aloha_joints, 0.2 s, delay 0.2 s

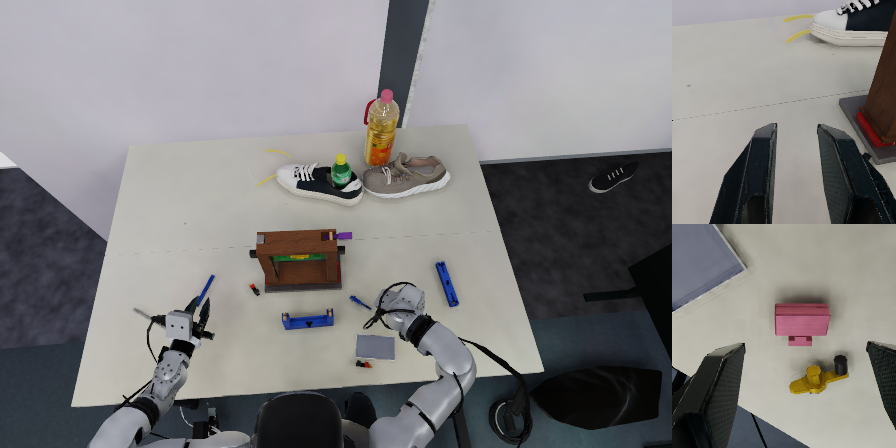R joints -72 -64 76 -1 10 77 73, 260 -245 51, -11 -15 -98, 81 -58 0, 61. L joints -23 103 -64 -19 -86 -37 6, 320 252 151, 96 -20 -20, -21 -98 -3, 21. Camera 36 -40 1035, 47 -3 -88, -5 -100 1
[-0.410, 1.799, -1.114, -0.325, -1.503, -0.639, 0.102, 0.25, -1.257, -1.118, 1.321, -0.014, 0.175, 1.353, 1.277, 0.75]

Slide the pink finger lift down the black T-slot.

[-0.410, 1.799, -1.114, -0.325, -1.503, -0.639, 0.102, 0.25, -1.262, -1.113, 1.334, 0.011, 0.188, 1.346, 1.277, 0.76]
